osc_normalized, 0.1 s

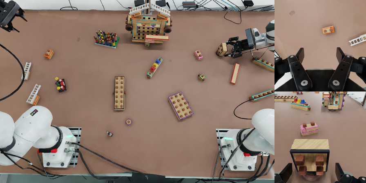R 611 -536 35, 1 87 -50, 100 -1 0, 87. L 582 707 308, 14 -8 -99, -85 50 -16, 70. Camera -49 58 1044, 33 1 -95, 1 -100 -1

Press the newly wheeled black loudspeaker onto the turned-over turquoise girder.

[0.000, 0.000, 0.000, 0.000, 0.000, 0.000, -0.97, 0.000, 0.000, 0.000, 0.000, 0.000, 0.000, -0.59]
